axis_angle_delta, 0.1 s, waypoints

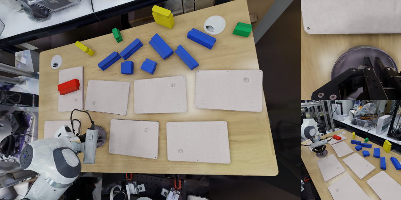R 307 262 29, 0 -3 -100, -100 2 0, 12. Camera 459 -199 700, 9 28 -95, 7 -96 -28

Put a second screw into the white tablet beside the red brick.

position: -0.1 0.3 -0.5; rotation: 0.14 -0.17 -0.98 0.9; gripper: 1.2
